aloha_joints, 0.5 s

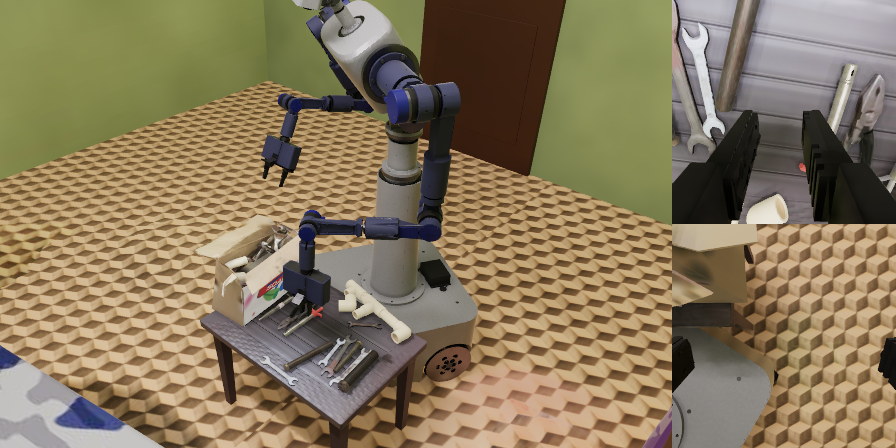R joints -87 78 83 -136 15 77 -18, 377 -233 290, 38 24 -89, 53 -85 0, 82. L joints 57 95 -67 -86 8 85 -65, 391 332 141, 6 4 -100, 66 -75 1, 19. Base. Head 0 75. Camera 674 1684 1408, -22 -79 -56, -96 27 0
[0.993, 1.656, -1.175, -1.502, 0.146, 1.478, -1.131, 0.23, -1.524, 1.365, 1.441, -2.368, 0.253, 1.342, -0.312, 1.00, 0.000, 0.000, 0.000, 0.000, 1.308]

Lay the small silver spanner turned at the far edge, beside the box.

[1.031, 1.550, -1.326, -1.335, -0.015, 1.286, -0.993, 0.23, -1.524, 1.365, 1.441, -2.368, 0.253, 1.342, -0.312, 1.00, 0.000, 0.000, 0.001, 0.000, 1.306]
